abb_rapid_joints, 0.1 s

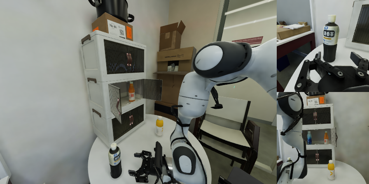R joints -18 44 15 -142 133 105 -11, 499 181 105, 73 66 -18, 67 -74 0, 89. Camera 164 339 612, 82 -51 -25, -53 -85 -1
MoveAbsJ [-17.8,44.4,14.7,-142.0,133.5,104.6,-10.9], vmax, fine, tool0;
g_MoveTo 88.9;

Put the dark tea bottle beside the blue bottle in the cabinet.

MoveAbsJ [-16.8,45.7,16.2,-139.3,135.2,106.3,-10.8], vmax, fine, tool0;
g_MoveTo 88.7;
